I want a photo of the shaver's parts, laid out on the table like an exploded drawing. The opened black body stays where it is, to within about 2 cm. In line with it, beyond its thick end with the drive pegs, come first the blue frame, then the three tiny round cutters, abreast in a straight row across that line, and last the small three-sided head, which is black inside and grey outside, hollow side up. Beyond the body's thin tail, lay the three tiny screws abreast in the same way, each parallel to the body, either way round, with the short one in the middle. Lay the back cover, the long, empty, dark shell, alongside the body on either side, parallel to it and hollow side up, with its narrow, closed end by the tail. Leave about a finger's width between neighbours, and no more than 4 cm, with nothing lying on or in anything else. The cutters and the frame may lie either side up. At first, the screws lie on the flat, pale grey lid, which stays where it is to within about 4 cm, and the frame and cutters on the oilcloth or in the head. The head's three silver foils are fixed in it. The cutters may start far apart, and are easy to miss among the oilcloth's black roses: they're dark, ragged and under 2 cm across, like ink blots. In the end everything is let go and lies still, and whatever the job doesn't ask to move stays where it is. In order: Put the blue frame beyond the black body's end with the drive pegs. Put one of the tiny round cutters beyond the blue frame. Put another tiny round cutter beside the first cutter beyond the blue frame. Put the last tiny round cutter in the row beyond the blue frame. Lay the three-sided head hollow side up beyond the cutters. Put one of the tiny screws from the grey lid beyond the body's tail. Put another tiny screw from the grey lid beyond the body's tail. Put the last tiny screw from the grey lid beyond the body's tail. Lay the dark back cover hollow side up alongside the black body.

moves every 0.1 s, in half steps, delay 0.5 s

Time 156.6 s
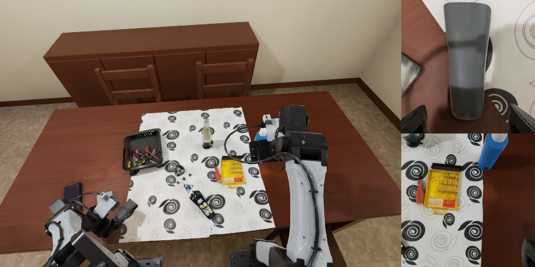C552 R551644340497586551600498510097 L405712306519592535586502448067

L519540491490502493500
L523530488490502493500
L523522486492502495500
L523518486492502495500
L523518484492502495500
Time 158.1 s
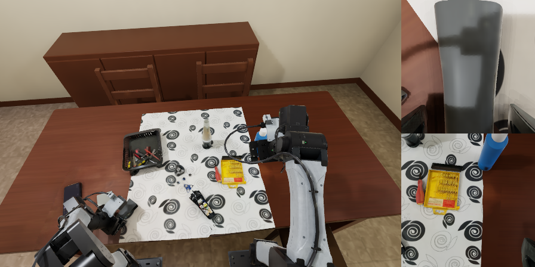C552 R551644340497586551600498510097 L407722309520592534585501448067

L500500500500500500466
L500500500500500500485
hold
L500500500500500500495
L500500500500500500495
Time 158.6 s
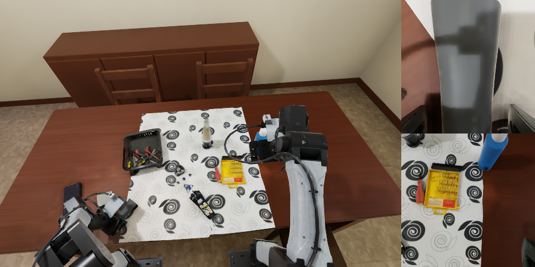C552 R551644340497586551600498510097 L407723309520592533585501448058

L500500500500500500506
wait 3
R498500500502500502495 L496488504504500502500
R496502500502500504495 L493478510506500504500
R484508501505506512490 L491462511506500506500
R474514500506510523490 L489448513508500507500
R454520499509516537490 L483438517508500507500
R440524497510518549490 L480434521510500507500
R428528497506520559490 L489436519508496505500
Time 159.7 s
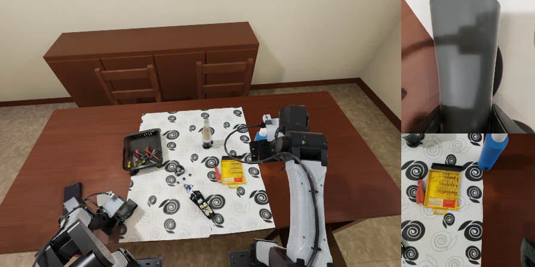C552 R551644340497586551600498510093 L407723309520592533585501447039

R420530494503520562490 L495434520508492503500
R418530496499518566493 L514430527510480495500
R418530494495518568500 L530426534513466487500
R418530494491516570500 L553422544518450473500
R416530494489514569500 L568418551521438461500
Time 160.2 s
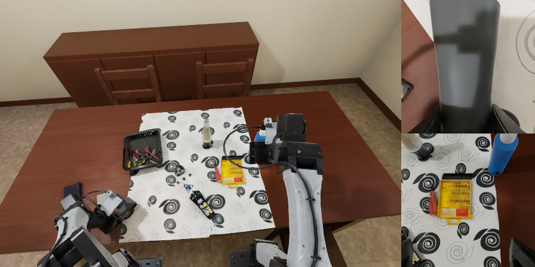C552 R546649341487580558599516500074 L408715308521592532585499447039

R416530492485510569500 L584422550520432447500
R419530490481508569500 L593432547517430435500
R419530488477506568500 L597442541508434422500
R419530488473504566500 L599446538502438414500
R419528486469500566500 L597448537495446407500
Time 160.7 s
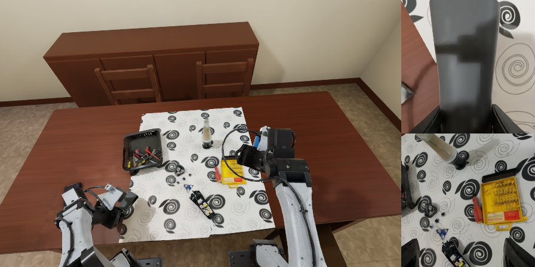C552 R534655342467571562587548491068 L415705312521590539592496460039

R421530486467498564500 L600450534489452405500
R421532486461496561500 L598452531479460400500
R421536486457494561500 L598454529471466400500
R421540488452490557500 L596456527462474399500
R421542486448488554500 L596462527456482398500
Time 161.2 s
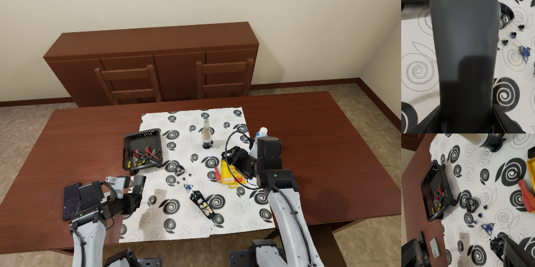C552 R519662344443556560558579481068 L436692323535572560592461494039

R417544486446486552500 L596466525445490402500
R415544486446484550500 L597470523437498403500
R417546486445484542500 L595470521431506409500
R421546486445484536500 L591470521426512414500
R435536487456488525500 L577472516431516429500
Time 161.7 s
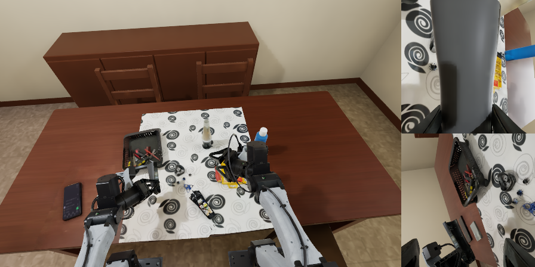C552 R506667345425543550531590469068 L454683332557551564560420510039

R451530486465490517500 L565464515440518441500
R467520487477494510500 L543458511461514459500
R477516490483494507500 L528460506474510474500
R483516489488496503500 L514466503487506485500
R487514489492496501500 L510466507499504492500
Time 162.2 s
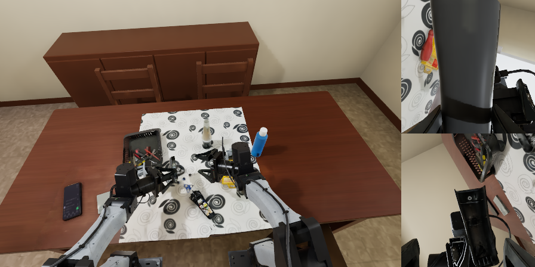C552 R491674346411531535510586449068 L473679339582531548510409541039

R489510489494496502500 L505472508504504494500
R491512491494496500500 L503472508506504496500
R491512491496496500500 L503472508506504496500
R491512491496496500500 L503472510508502499500
R492510493 L501480508506502498500
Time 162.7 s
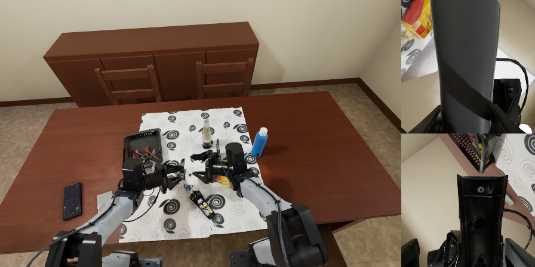C552 R486676346409529530506580441068 L480677339590524537494423563039

R496506496 L500490504
R498502496 L500496502
hold
hold
hold
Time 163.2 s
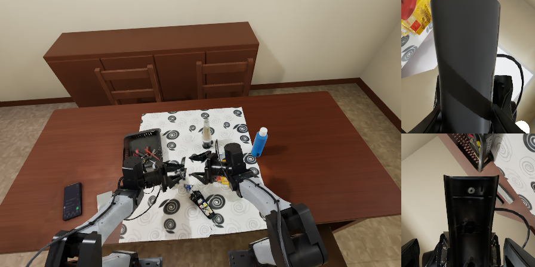C552 R485676345409529529507580440068 L480675340591522536494422562039

hold
R494500502
R490502505
R481506511
R475508514
R473508518
R472504522
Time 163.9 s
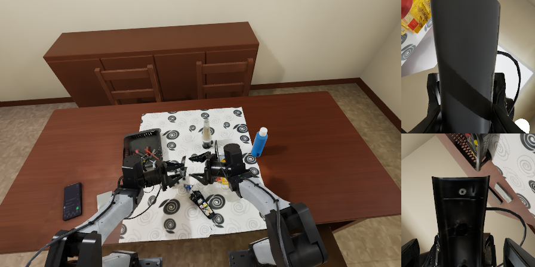C552 R485677345409530528507579439068 L480674340591521536494421561039

R478500524500506500500
R480494527502506500500
R486490527504506500500
R490488523504506500500
R494486522504506498494
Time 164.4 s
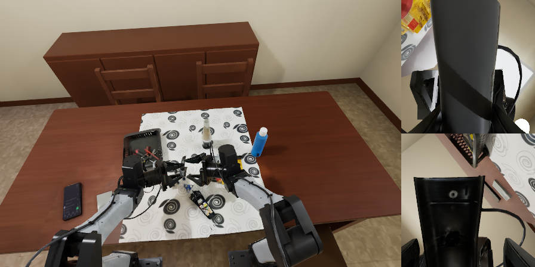C552 R480680344408529524509578438068 L480674340591521536494421561039

R497484520504506498494
R497486518504506500488
R499488518504506500488
R499492514502504498488
R499496510502504498488
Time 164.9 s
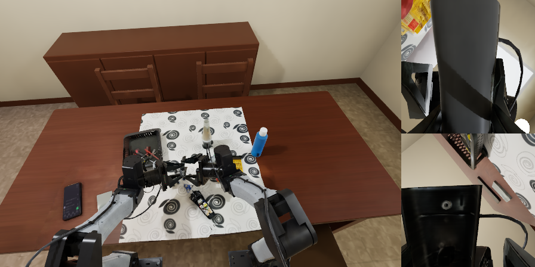C552 R477681345408529524508578437066 L480674341591521536494421561038

R499498508500502498488
R500500504500502500488
R500500504500502500494
R500500504500502500494
R500500504502502500494
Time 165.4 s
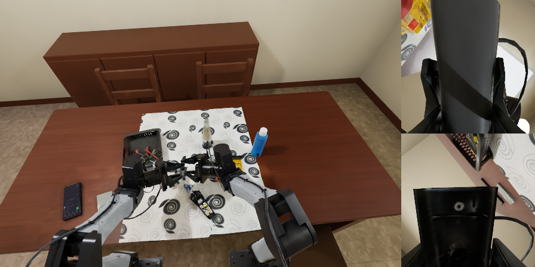C552 R476680347408529526507579439045 L480674340591521536494421561038

R500500504502502500504
hold
hold
hold
hold
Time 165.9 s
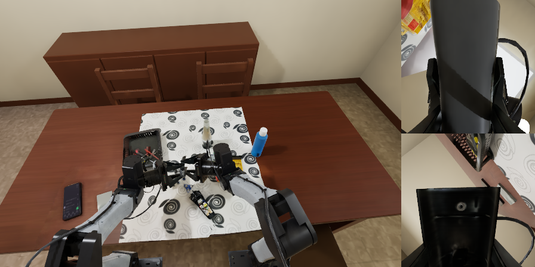C552 R476680347408529526507579439044 L480674341591521536494421561038

hold
hold
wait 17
L500498498500500500528
L500498498500500500528
L498500502502498502515
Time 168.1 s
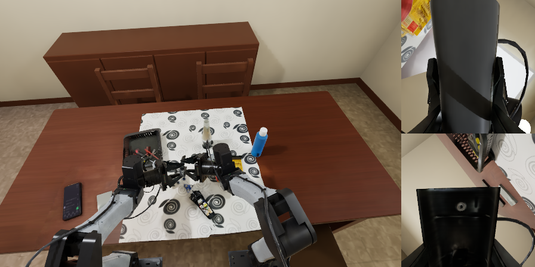C552 R476679347408529527507579439044 L480674341591521536494421560038

R499498492 L498504506
R499498492500494500500 L498506506
R498498494 L495506508
R498498494 L492504505
R498496496 L486502501
R500494494 L474496494
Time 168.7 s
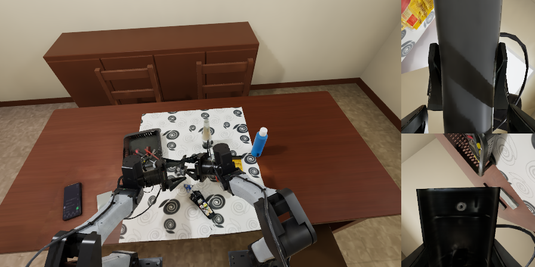C552 R476680349409530529506579439044 L481673340592520534494421562066

R504492496 L465492489
R511492493 L453488486506500500500
R515490489506498496500 L449484482510500503500
R520496477515496485500 L435474481521496514500
R523498468524494474500 L425462482534490527500
R517508459541486457500 L413448487554486550532
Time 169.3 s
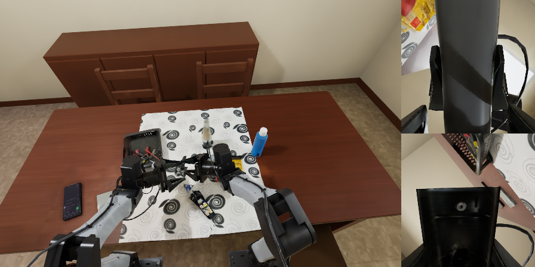C552 R476681347409530527507578438044 L478673339591522536494422563066

R509520455557480442500 L404446495565484571532
R497524454570468429500 L397448504569486593514
R495522458578460422500 L393454510564490609500
R496518470584450418500 L389460512553498620500
R498516476587442416500 L383464511543504628500
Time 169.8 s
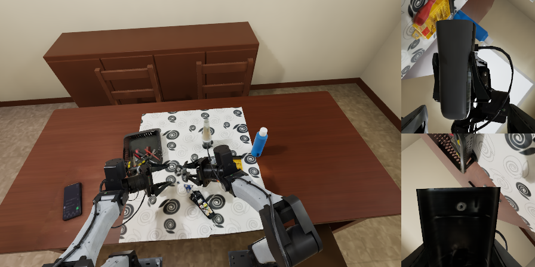C552 R479683342411540524518576438044 L466671334586529542496422562075

R498528478585432414500 L379466511526516630500
R500538478583426412500 L375470511512522631500
R501558482577426414500 L373474512498534626500
R505574484568428417500 L373476506487540623500
R506570496555442434500 L385480505480540607500
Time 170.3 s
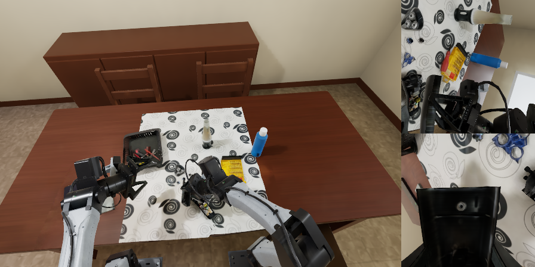C552 R479694325433572516567569473044 L448660331559554560539416538097

R510564505544458449500 L400486502477540591500
R511552513530476468500 L428494503481530563500
R515546511520488479500 L450500502487520543500
R513534511513496487500 L468506502490510525500
R510528507509498491500 L480506502493506514500
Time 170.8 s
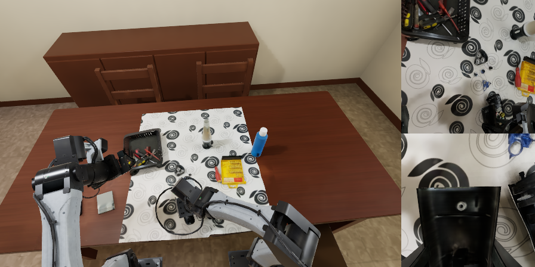C552 R477709313468592525588519543044 L426650331514584552594472520097

R506518504507500492500 L486508505495502508500
R506514502506500494500 L490510505496500504500
R504510504506502496500 L490510505
R506510504506502496500 L492510505
R506512502504502494500 L492508503
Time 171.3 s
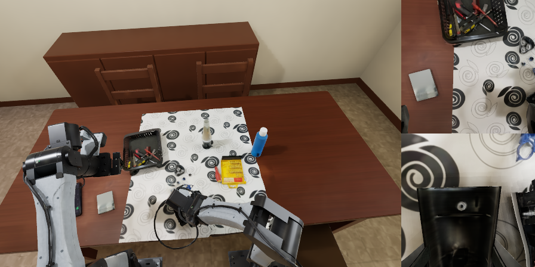C552 R478717314476592532584504554044 L417648330498589546600498507097

R506514502504502494500 L494506502
R504512502504502494500 L496502502
R504510504504502496500
R504508504506502496500
R504508504504502496500
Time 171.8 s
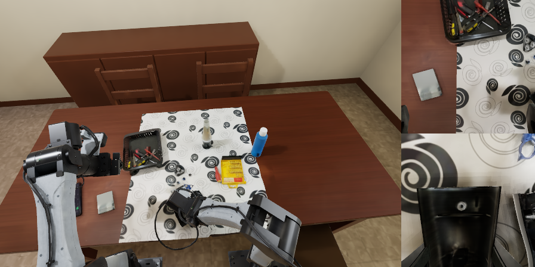C552 R478718314476592532584503554044 L417649330497590544600500507097

R506508502504502496500
R504506502504502496500
R504504502
R502502502
hold
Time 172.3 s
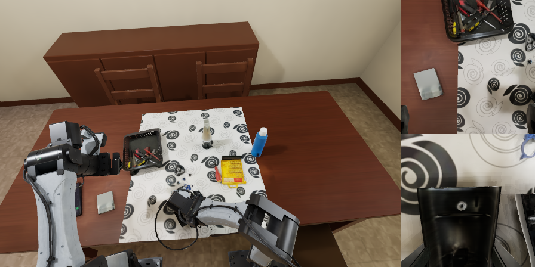C552 R478719314476592532584503554044 L416650330497590544600500507097

hold
hold
hold
R500500500500500500514
R500500500500500500514
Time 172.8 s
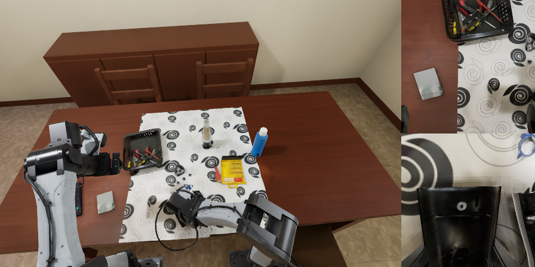C552 R479720315478591534584501554044 L416650330497590544600500507097

R500500500500500500509
hold
hold
hold
R494480504502500504500
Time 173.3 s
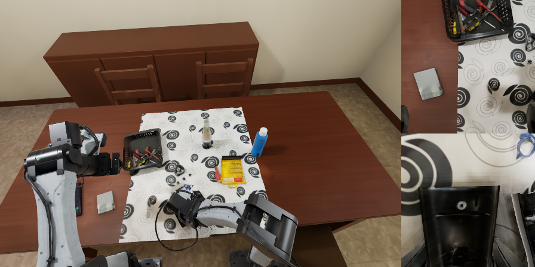C552 R479720315478591534584500554053 L416650330497590544600500507097

R487460507502500506500
R487426509504500506500
R479388512505500512500
R488354521509502517500
R508344525509506517500
R549338536509512513500
R580334550509518513500
R610328560511520511500
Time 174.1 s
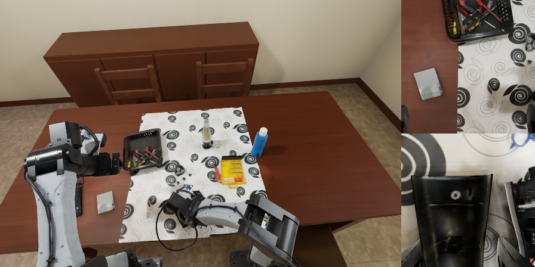C552 R481717314482593532584498554057 L416650330497590544600500507097

R622326563513520511500
R632326560513518511540
R638328559513516511540
R640342555515514511519
R639354551515510509500
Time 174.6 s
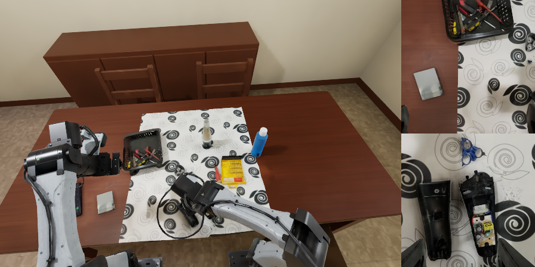C552 R492690318484592535589498545057 L416650330497590544600500507097

R633384540514508507500
R627408540514504505500
R602446528510500503500
R581466520510496503500
R543478509508492505500
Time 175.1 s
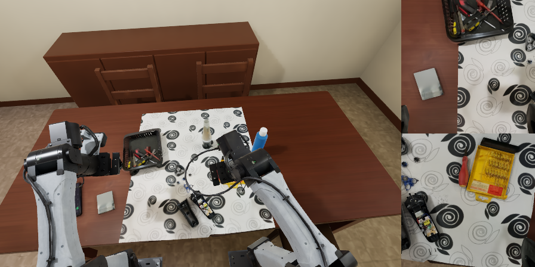C552 R528655332493589544598499519097 L416650330497590544600500507097

R522482506508490505500
R502480502508490503500
R498480502508492503500
R498480502508494503500
R498480502508494503500
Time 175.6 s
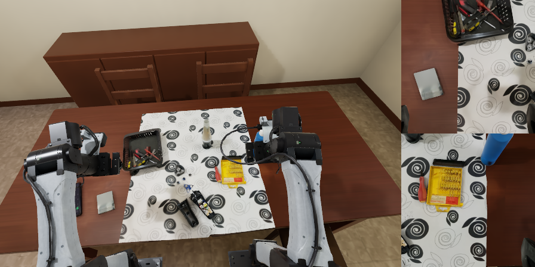C552 R551646339498587549600499507097 L416649330497590544600500507097

R498480502508496503500
R498480502506496502500
R500482500506496502500
R500490498
R498498496
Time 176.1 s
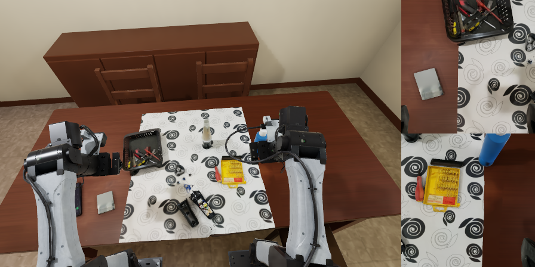C552 R552646339496587549600499509097 L416649330497590544600500507097

R498498496
R498500496
R500498498
hold
hold
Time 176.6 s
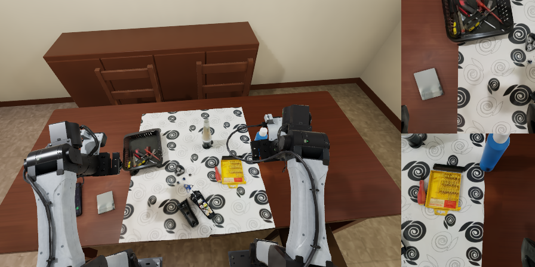C552 R552644340494586551599500511097 L416649330497590544600500507097

hold
hold
hold
hold
hold
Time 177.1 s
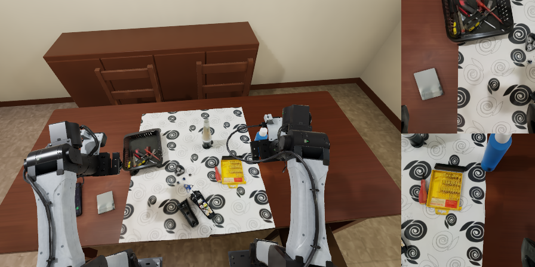C552 R552644340494586551599500512097 L416649330497590544600500507097

hold
hold
hold
hold
hold
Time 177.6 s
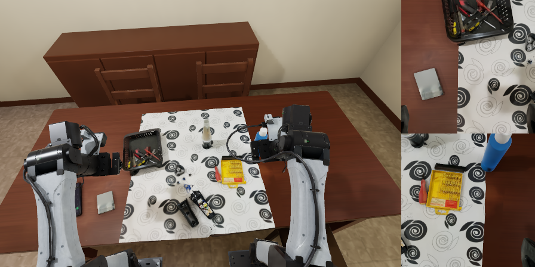C552 R552644340494586551599500512097 L416649330497590544600500507097

hold
hold
hold
hold
hold
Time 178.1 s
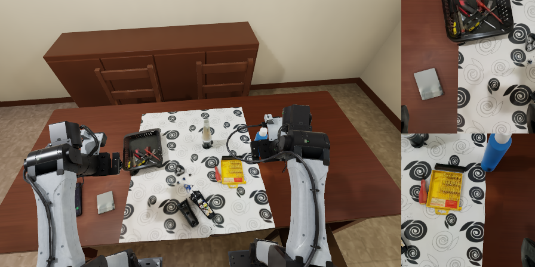C552 R552644340494586551599500512097 L416649330497590544600500507097

done
